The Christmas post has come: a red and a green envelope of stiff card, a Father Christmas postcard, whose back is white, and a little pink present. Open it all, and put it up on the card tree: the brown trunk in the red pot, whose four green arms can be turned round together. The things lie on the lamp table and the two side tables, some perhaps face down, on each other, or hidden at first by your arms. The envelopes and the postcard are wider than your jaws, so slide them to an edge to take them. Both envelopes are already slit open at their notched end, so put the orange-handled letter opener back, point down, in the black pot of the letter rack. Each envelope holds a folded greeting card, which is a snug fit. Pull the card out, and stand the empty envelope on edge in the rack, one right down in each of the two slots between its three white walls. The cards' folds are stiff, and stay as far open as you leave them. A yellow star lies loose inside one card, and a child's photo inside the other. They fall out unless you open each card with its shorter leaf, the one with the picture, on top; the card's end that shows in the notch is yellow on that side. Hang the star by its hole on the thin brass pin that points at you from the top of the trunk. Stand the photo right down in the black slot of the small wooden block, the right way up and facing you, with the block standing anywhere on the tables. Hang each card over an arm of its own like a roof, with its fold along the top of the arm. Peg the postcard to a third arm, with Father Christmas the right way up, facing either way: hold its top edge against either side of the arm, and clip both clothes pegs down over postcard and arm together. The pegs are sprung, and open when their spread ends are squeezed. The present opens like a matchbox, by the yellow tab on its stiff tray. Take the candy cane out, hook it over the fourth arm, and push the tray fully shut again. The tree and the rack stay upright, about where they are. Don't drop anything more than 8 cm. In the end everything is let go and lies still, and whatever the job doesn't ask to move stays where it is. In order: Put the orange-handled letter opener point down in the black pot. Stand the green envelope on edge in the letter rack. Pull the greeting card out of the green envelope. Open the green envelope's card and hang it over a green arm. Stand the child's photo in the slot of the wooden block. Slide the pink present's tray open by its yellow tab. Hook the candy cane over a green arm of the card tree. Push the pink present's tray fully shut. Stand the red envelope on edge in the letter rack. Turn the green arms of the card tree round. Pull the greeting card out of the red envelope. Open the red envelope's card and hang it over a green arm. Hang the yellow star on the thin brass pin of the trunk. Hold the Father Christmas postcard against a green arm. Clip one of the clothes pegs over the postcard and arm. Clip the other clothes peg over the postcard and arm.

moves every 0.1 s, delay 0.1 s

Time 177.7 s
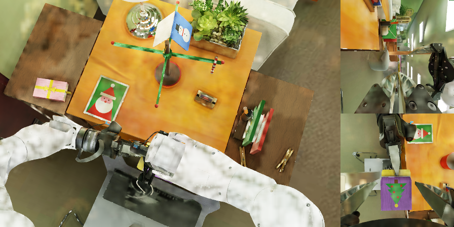C577 R486793280482598508541500591108e553673240 L480798283597500475500400500002e383731269

R499511501500499500500
R499507501e492496505
R499506500e491495505
R501506501
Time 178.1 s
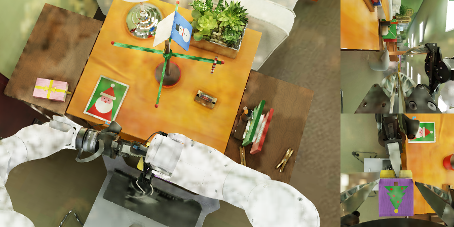C577 R486796280482598508540500592108e551674242 L480798283597500475500400500002e383731269

R500507501
R499507501
R499506500
R500503500500500500460
